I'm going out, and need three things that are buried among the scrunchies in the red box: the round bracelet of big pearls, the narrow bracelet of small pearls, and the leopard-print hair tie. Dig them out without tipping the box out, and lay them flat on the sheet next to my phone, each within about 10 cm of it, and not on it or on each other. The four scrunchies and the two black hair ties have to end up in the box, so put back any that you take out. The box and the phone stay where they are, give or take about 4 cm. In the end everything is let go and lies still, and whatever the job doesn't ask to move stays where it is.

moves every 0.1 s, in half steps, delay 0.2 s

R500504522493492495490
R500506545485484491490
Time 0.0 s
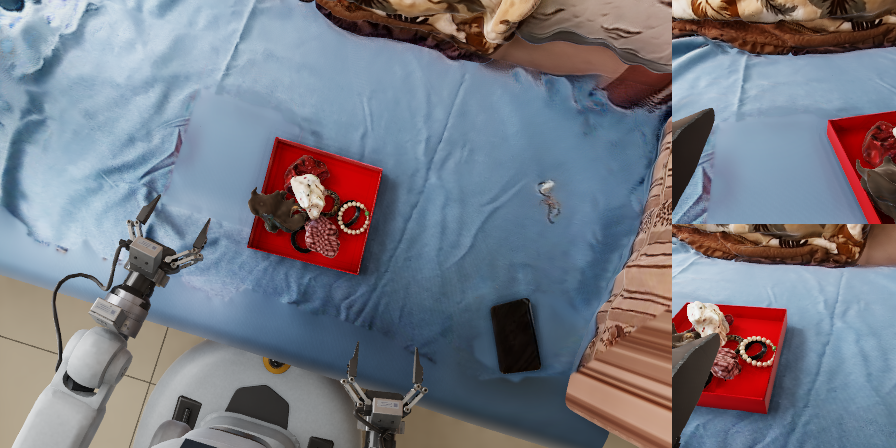C587 R521762218511528595599502488099e503712066 L435768279542528586590498456098e363744133

R502498580481472484475e617584552
R502500598473464481480e653608587
R503496608474462477469
R505494609474462477478
R499508597471462479473
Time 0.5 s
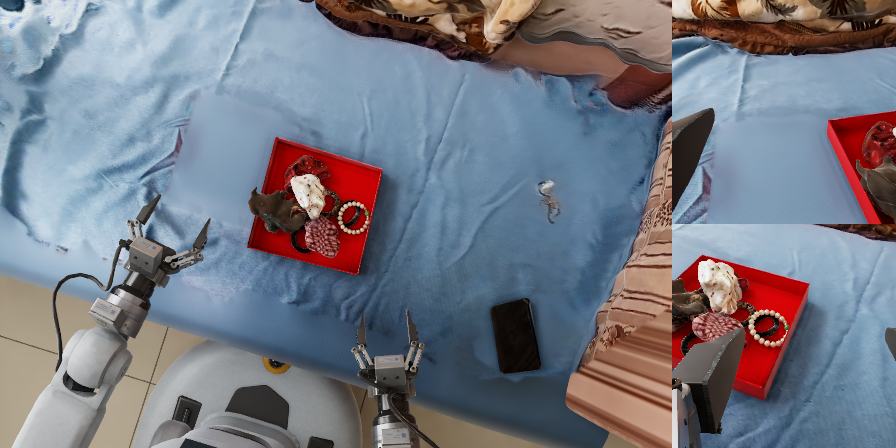C587 R521766233495547588599492510072e524723078 L435768279542528586590498456098e363744133

R500516589471462479483
R498536569468460474481
R506546556465460471488e668324718
R497554548462460475487e607332719
R505562550457456470492e575322735
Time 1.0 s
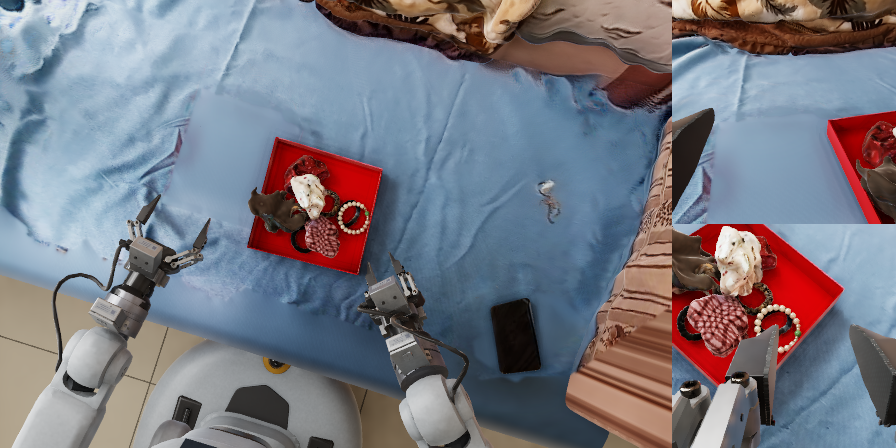C587 R517769254478568570588483544037e576717121 L435768279542528586590498456098e363744133

R514574545452452463491e547298757
R526584545447446456494e514296769
R537590541444442451495e480298777
R554592540443442445500e447310771
R567584537451448444500e422334738
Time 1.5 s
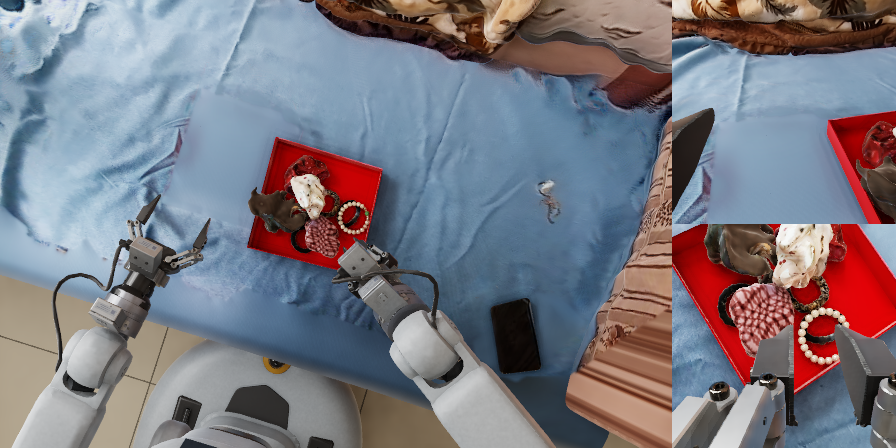C587 R504778260466582547571489570024e585698157 L435768279542528586590498456098e363744133

R567564537462458452500e408374691
R545538531479476472500
R512530510486488487500
R503514507495494493500
R503504507e487482516
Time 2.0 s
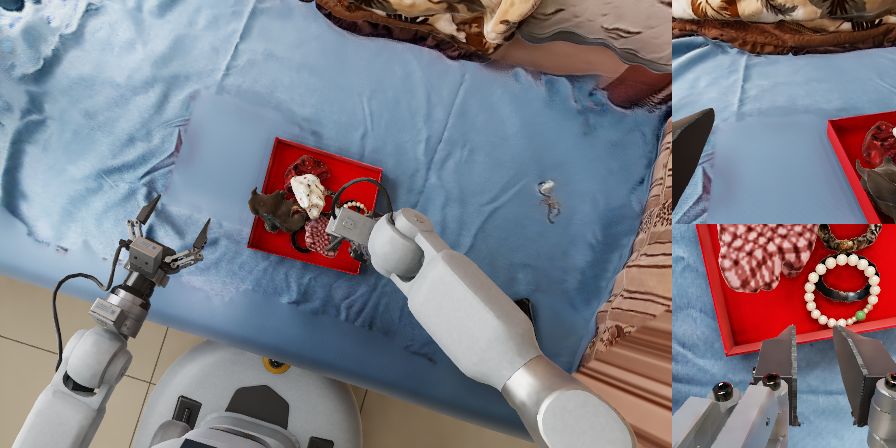C587 R509794265482598509540499592022e572673199 L435768279542528586590498456098e363744133

R506500501e493482507
hold
hold
hold
hold
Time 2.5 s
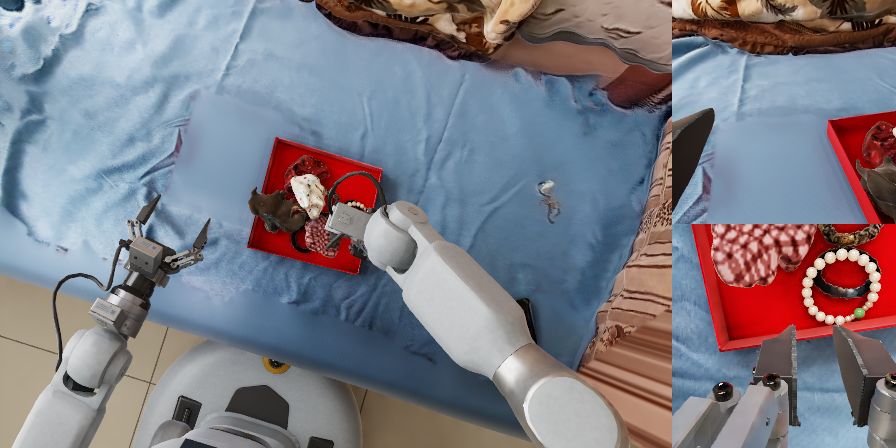C587 R509795266484599507539499592022e567673204 L435768279542528586590498456098e363744133

R497530504500494500500
R495558505498486500500
R498594502496482497500
R501610506499480496500e451548548
R504598501498488498500e459546535
R510576500
R510550502
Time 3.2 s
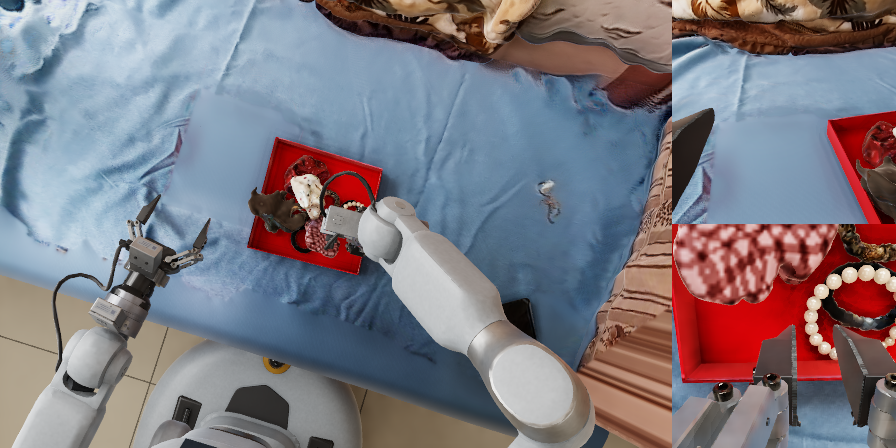C587 R507812267484599505526500597022e562679210 L435768279542528586590498456098e363744133

R504536501
R502516502500500498478
R504506503500500498478
R502504498498500500487
R500504498498500500490
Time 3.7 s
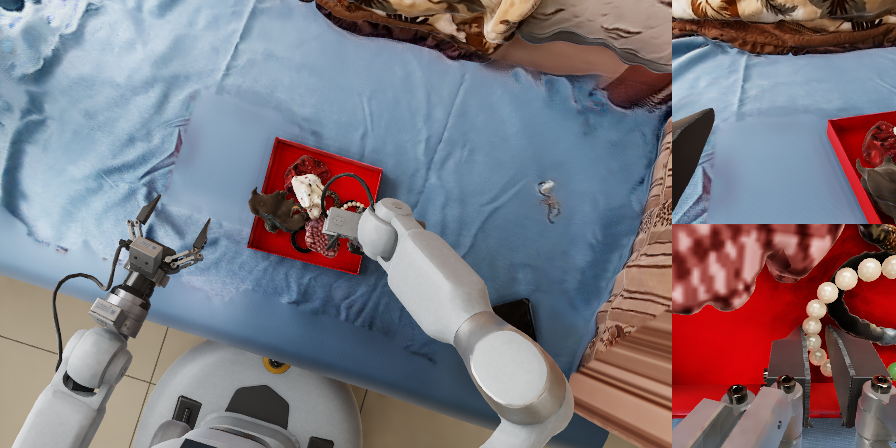C587 R508822268485599505525499597012e558685212 L435768279542528586590498456098e363744133

R500504498500500500490
R500502498500500500490
R502478498
R503452496
R506412499
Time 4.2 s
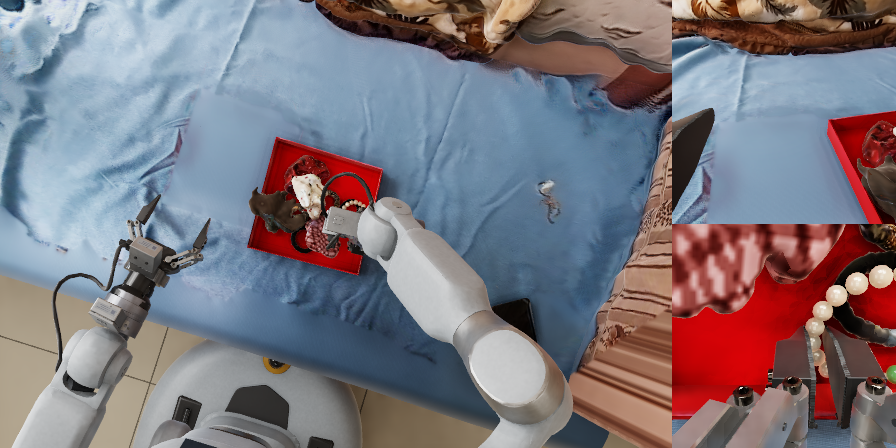C587 R508821267485599504525500597011e558684212 L435768279542528586590498456098e363744133

R508388501
R506388503
R504398501e514420480
R502424498e504434487
R506444499
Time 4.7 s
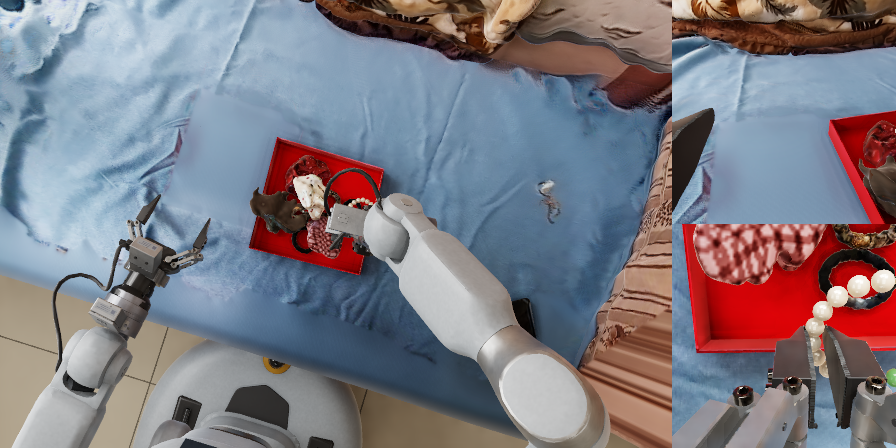C587 R510798267484599504526500597011e564670208 L435768279542528586590498456098e363744133

R505474497
R502490498
hold
hold
hold
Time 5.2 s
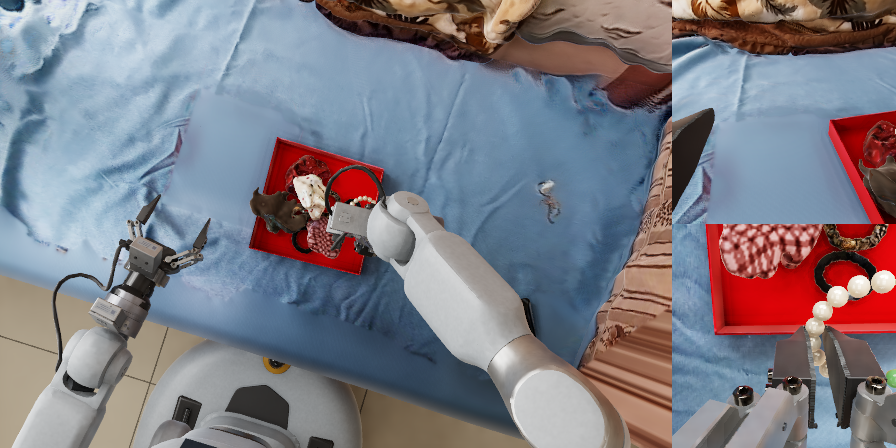C587 R511791267485599504525500597011e565663205 L435768279542528586590498456098e363745133

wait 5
R515502484500512500490
R532504471500522500490
R550506450500536500490 L516506503489498504500
R559508435500546500490e553492430 L533512506478496510500e505532550
R565510422500550502490e553492420 L561506513465494512500e535564590
R569510421500548500490 L574512516456492516500
R571512421498550500490 L586506520455490514494
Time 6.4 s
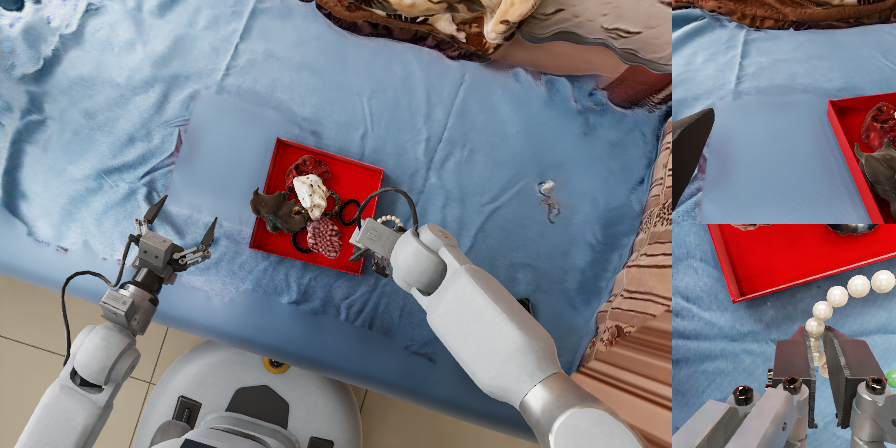C587 R522792256487599509553499585011e575663193 L439772279538542582591498459098e364748142

R567512423498550500490 L581532513444490526494e442474884
R572518420500550500490 L583550511433486535493e526462883
R578520417500548500490 L581558511425482541500e559392915
R579532413500542502490e526508403 L583558515421478543500e575282947
R579544415500534500490e515506415 L571558521418472548500e606210922
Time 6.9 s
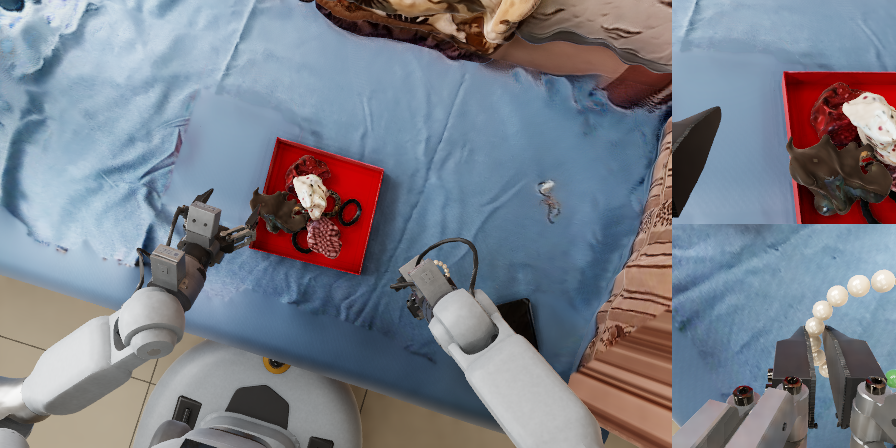C587 R541795238493599514585499553011e586665170 L459773283533566568594485468092e361752191

R576560420498520500490 L543560532417462552500e640224838
R568570429498508500490 L521552553419450554500e664254749
R547572454 L519532564433446547500e665306666
R527572472e497512540 L530512569447450533500e653362599
R510554492e495506552 L530504560470464517500e604424543
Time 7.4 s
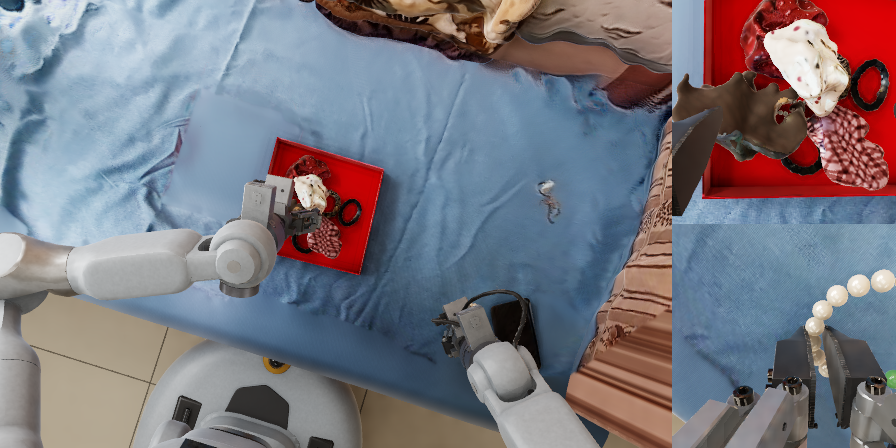C587 R560810218495599515594500534011e590669154 L483787280510597521599492490091e383723249

R509540494 L518514536482478507500
R507520497500498498514 L508512514491490503500
R504508501500500500512 L503502507
R502502502500500500511e497492514 Le501480506
Re497492514 Le501480506
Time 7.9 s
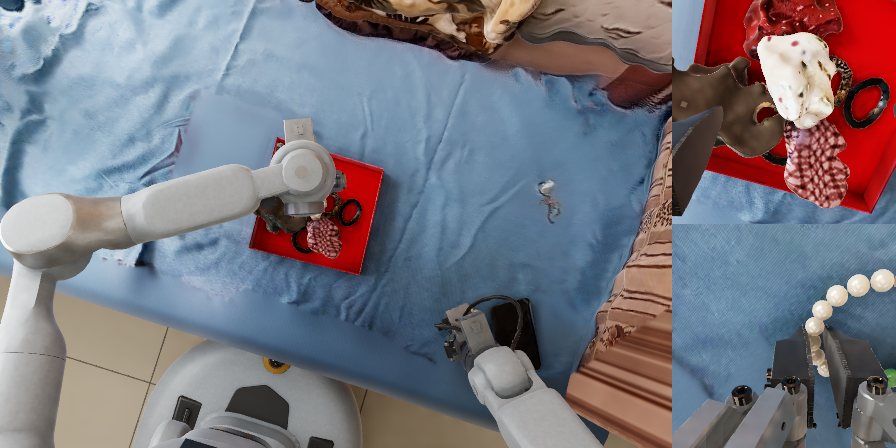C587 R561818217495599515594500534015e589671160 L488788288500600506600499508091e401708259

L497498506
hold
hold
hold
hold
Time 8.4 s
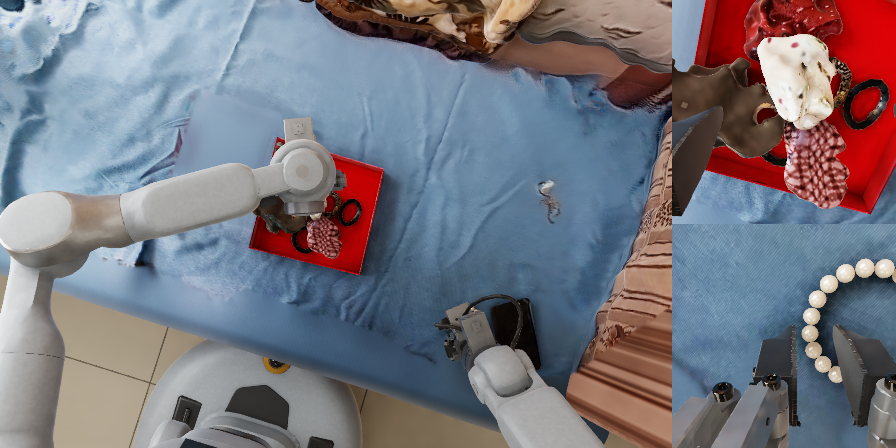C587 R561818217495599515594500535022e589670161 L488788288500600506600499508091e401706259

hold
hold
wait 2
R500472502 L500526500
R500444502 L502552498500498500500
R485410514 L499584494500496502494
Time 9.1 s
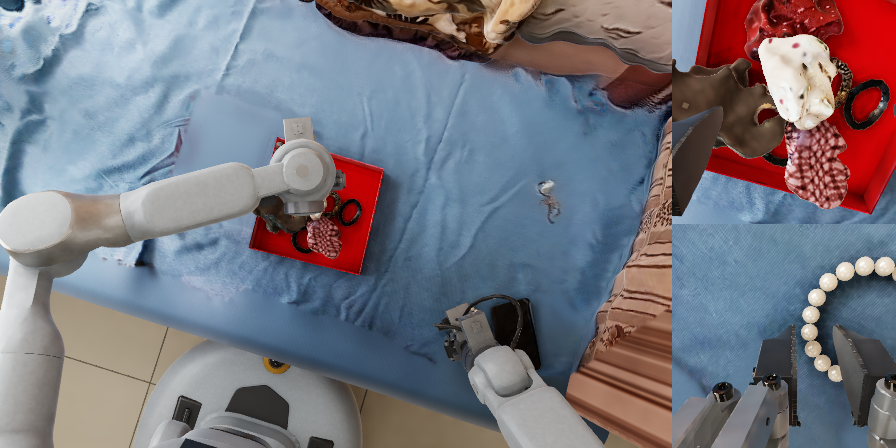C587 R561818217495599514594500535022e589669160 L488788288500600507600499508091e402706259

R471392523 L503598494500498502494
R458398541e494448489 L499590496498498502495
R451418544e488448520 L496574497
R466444532 L500552500
R474460522 L501542496
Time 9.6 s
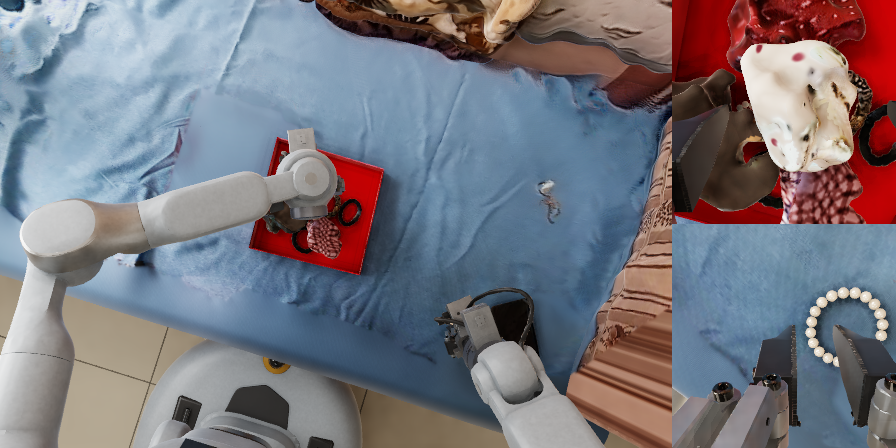C587 R556796223495599515594500534022e589660153 L488807288500600506599499511085e404713257

R486478512e491474519 L503522496500502500460
R493490507e493480517 L500508498500502500460
L502500498500502500460
R497502495 L502500498500502500460
R496500499 L500500498500500500460
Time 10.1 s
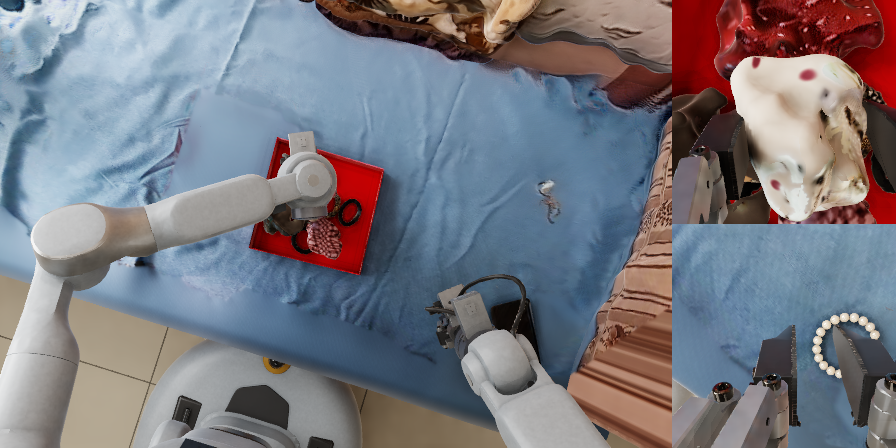C587 R553790227495599515594499534022e587654157 L488814288500600506599499511054e406716255

R496500499 L500500498500500500460
L502500498500500500460
L500476498
L500452498
Re487470526 L504418503
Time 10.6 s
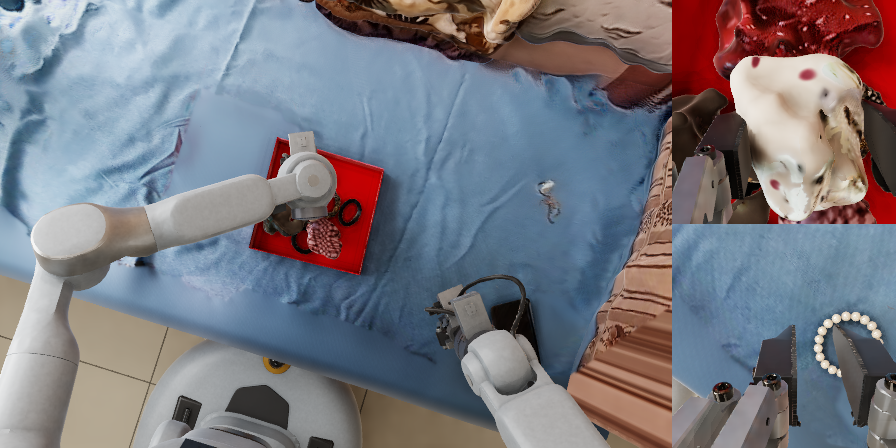C587 R552790227495599515594500534022e587653158 L488813288499600506599500511053e405715256

Re481460535 L504400503
R507500497 L506400501
R503502496 L504410501
Re479462537 L502434498
Re471452550 L502450502
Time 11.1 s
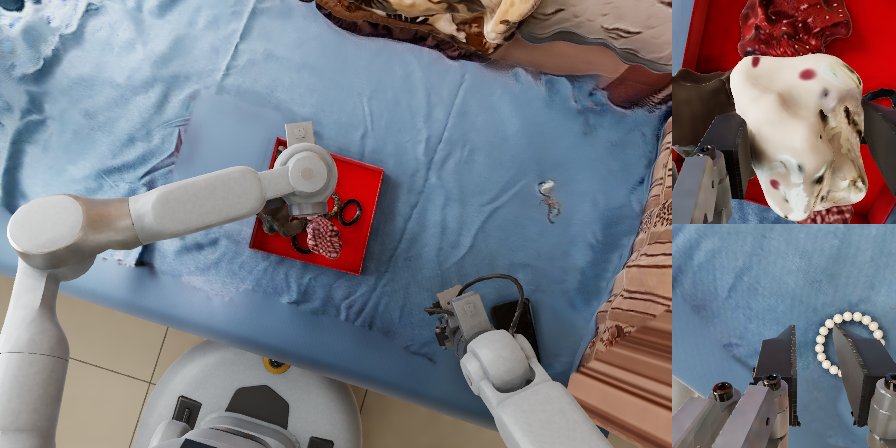C587 R552790226495599515594500535022e585649161 L488794288499600506599500511053e403709259

R506498499 L500476500
R504500499 L500490502
hold
hold
hold
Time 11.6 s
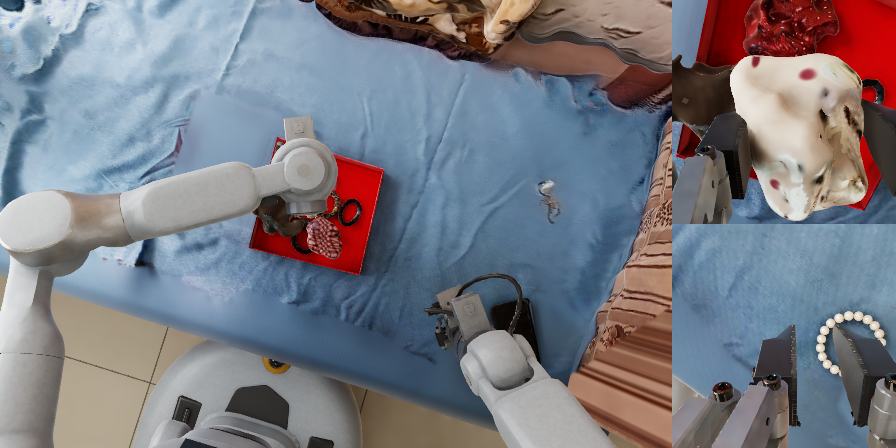C587 R552790226495599514594500535022e582645166 L488786288500600506599499510053e402705260

hold
hold
hold
hold
hold
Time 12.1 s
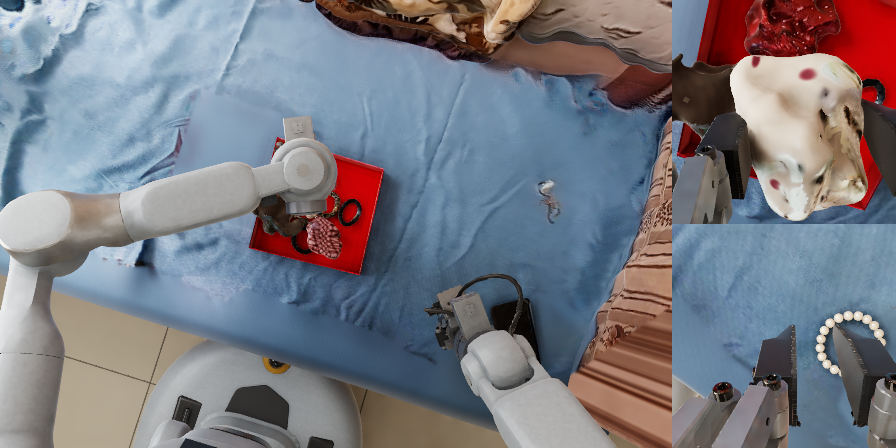C587 R552790226495599515594500535022e581644170 L488785288500600506599499511053e398705260

R480500521 L473500503500504500490
R460500543502498500500 L446498508502508500490
R433500575506494501500 L410496516502514500490
R418502593506496503500e455500602 L392496515502520498490
R408500603506494503500e445502610 L374496520502520500490
R410500604506494501500 L377496516502522500490e386464477
R410502604506496501500 L379494515502522500490e391458472
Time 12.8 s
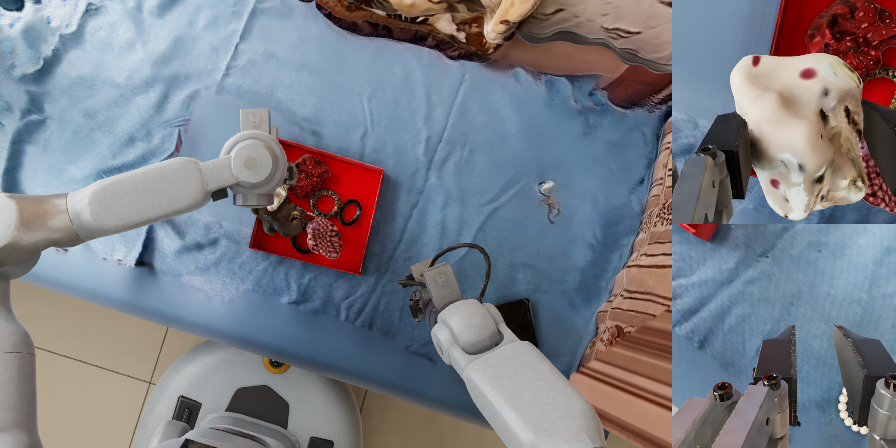C587 R538790242493598517593500536022e575645183 L468785292501600508600499501053e383703258

R408502605506496501500 L377494516502520500490
R410506604506494501500 L394496515502518500490
R410510602506494501500 L406498511502516500490
R423524590506498501500 L435498509502512498490e449462477
R433534577506498501500 L450498505500508500490e466460486
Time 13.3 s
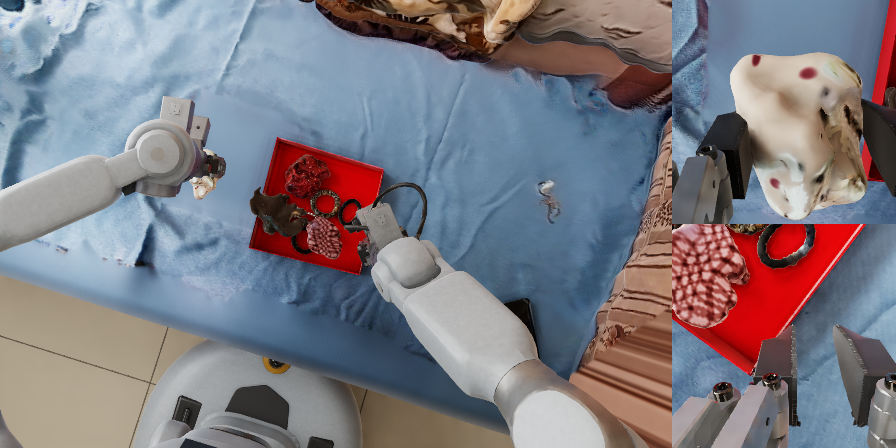C587 R513791269491597521592500540022e560650206 L436783297502600509598500482053e357695250

R456536553 L477498502
R469530537 L492500501
R486518520
R495508505 Le502486502
Le502486502
